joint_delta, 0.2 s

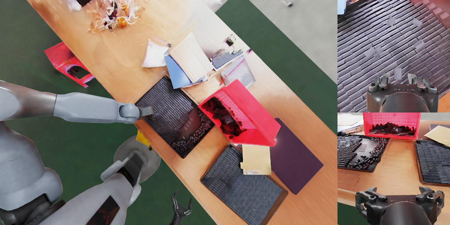R joints -117 70 69 135 26 -29 -29, 299 -329 105, 78 22 -59, 26 -96 -1, 103. L joints 118 49 -54 -106 -122 21 -11, 490 216 54, 30 -17 -94, -49 -87 0, 46. Camera 516 109 829, 7 6 -100, 76 -65 1

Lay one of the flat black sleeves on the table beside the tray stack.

L510506499511509499509499
